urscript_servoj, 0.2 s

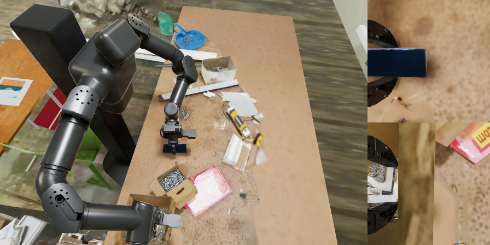R joints -61 -81 87 -94 -97 59 -13, 294 -480 64, 0 0 -100, 13 -99 0, 74. L joints -60 14 -108 -98 146 -21 72, 270 -59 19, 1 0 -100, 26 -97 0, 60. Camera 448 -538 1126, -13 52 -85, 97 24 0
servoj([-1.0632, -1.4182, 1.5160, -1.6464, -1.6914, 1.0266, -0.2254]) # right
rq_move(76) # right
servoj([-1.0422, 0.2358, -1.8817, -1.7094, 2.5565, -0.3579, 1.2631]) # left
rq_move(109) # left

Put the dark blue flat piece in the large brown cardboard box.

servoj([-1.0474, -1.4002, 1.5281, -1.6257, -1.6756, 1.0040, -0.2108]) # right
rq_move(177) # right
servoj([-1.0368, 0.2326, -1.8868, -1.7013, 2.5545, -0.3543, 1.2568]) # left
rq_move(209) # left
